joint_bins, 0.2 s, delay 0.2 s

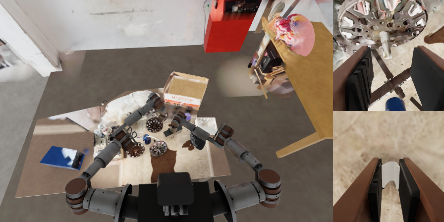R joints -38 95 42 -54 35 89 27, 452 -15 19, 5 8 -100, 44 -90 -5, 12. L joints -149 -101 134 -51 -29 92 -20, 610 79 165, 15 -8 -99, -56 -83 -2, 30. Camera -33 14 1336, 48 0 -88, -4 -100 -2

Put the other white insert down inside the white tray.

130 101 128 100 148 136 92 28 128 128 128 128 128 128 128 105
